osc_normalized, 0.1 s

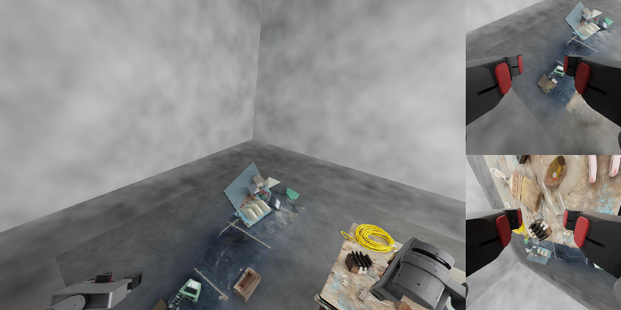R 626 -592 121, 46 -37 -81, -45 68 -57, 106. L 702 437 -8, 74 4 -67, 2 -100 -3, 106. Base. Camera 121 1 824, 92 -2 -40, 0 -100 3

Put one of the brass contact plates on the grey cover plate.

[0.032, -0.022, -0.008, 0.001, -0.003, -0.017, -1.00, 0.000, 0.000, 0.000, 0.000, 0.000, 0.000, -1.00, 0.000, 0.000, 0.000]
